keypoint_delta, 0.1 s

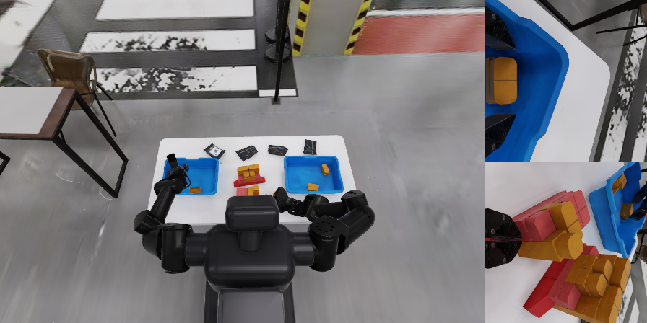R 84 1391 596, -69 56 46, 56 0 83, 2. L -419 1388 791, -29 70 65, 91 0 41, 77. Camera 1437, -2 86 52, 100 2 0

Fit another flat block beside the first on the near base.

R500502498504502503499502496 L497506505461499484535499516
